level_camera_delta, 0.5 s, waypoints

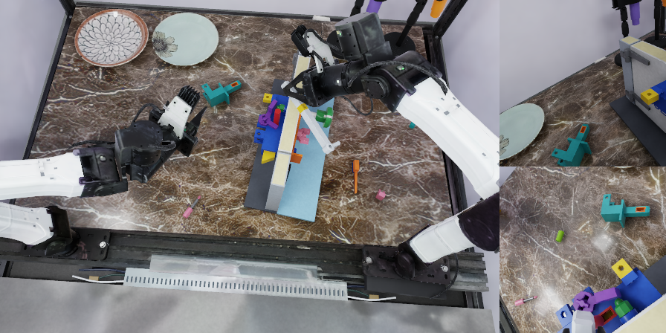R 98 654 448, -68 67 29, 66 40 64, 14. L -96 676 415, 50 21 84, 81 23 -54, 28. Camera 926, 2 92 39, 100 -2 0

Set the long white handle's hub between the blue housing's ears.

R491488497506495507486 L545495485520524542499
